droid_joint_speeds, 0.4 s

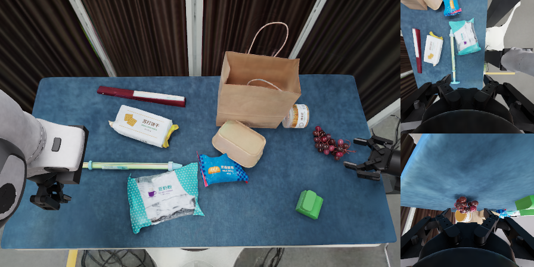R joints -32 39 -18 -114 70 104 -18, 473 -503 47, 45 71 -53, -84 55 2, 85. L joints 0 -41 0 -154 1 112 45, 328 252 316, 0 2 -100, -100 1 0, 85. Camera 190 -12 869, 39 -1 -92, 0 -100 1

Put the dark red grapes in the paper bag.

[0.01, 0.03, 0.03, 0.01, 0.04, 0.02, -0.01, 0.00, 0.00, 0.00, 0.00, 0.00, 0.00, 0.00, 0.00, 0.00]
